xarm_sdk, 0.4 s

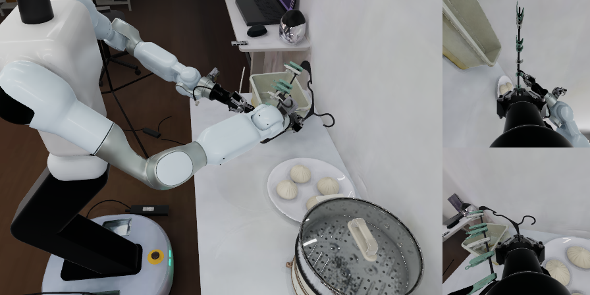R 759 83 188, 64 59 -49, 47 -81 -35, 6. L 594 115 203, 82 -52 -24, 2 -39 92, 13. Camera 357 -862 974, 8 72 -69, 99 -11 0
right.set_servo_cartesian([759.4, 82.5, 187.7, -144.8, -52.9, 0.8])
right.set_gripper_position(54)
left.set_servo_cartesian([594.2, 115.3, 202.6, 104.6, -17.6, 53.1])
left.set_gripper_position(120)

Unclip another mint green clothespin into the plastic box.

right.set_servo_cartesian([759.4, 82.3, 187.6, -144.8, -52.9, 0.8])
right.set_gripper_position(0)
left.set_servo_cartesian([566.9, 157.5, 190.6, 104.6, -17.7, 53.2])
left.set_gripper_position(0)
